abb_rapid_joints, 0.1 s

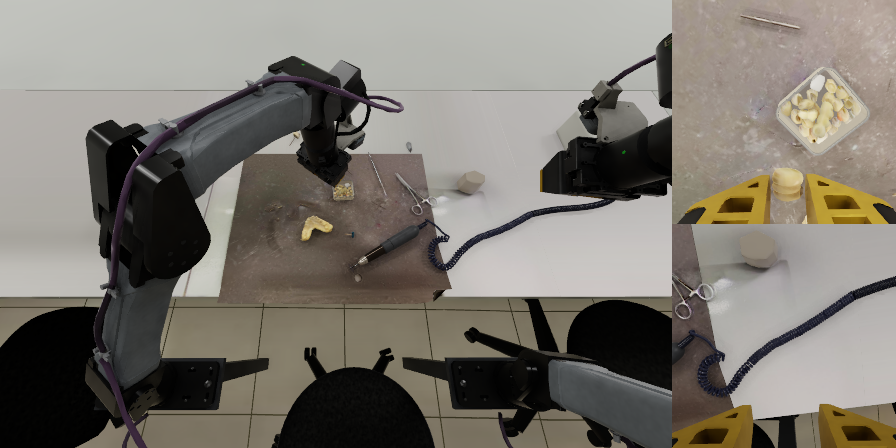R joints -6 78 80 -75 0 1, 277 -342 215, 29 -3 -96, -12 -99 0, 29. L joints -37 136 123 -69 0 2, 396 15 71, 11 -9 -99, -63 -78 0, 13. Camera 55 0 555, 42 0 -91, 0 -100 0
T_ROB_R: MoveAbsJ [-6.3,78.3,80.0,-74.7,0.2,0.6], vmax, fine, tool0;
T_ROB_R: g_MoveTo 29.0;
T_ROB_L: MoveAbsJ [-36.7,135.6,123.1,-69.2,0.0,2.2], vmax, fine, tool0;
T_ROB_L: g_MoveTo 13.3;

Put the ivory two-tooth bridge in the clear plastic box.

T_ROB_R: g_MoveTo 30.0;
T_ROB_L: MoveAbsJ [-39.0,141.7,131.1,-69.1,0.2,-3.2], vmax, fine, tool0;
T_ROB_L: g_MoveTo 0.0;
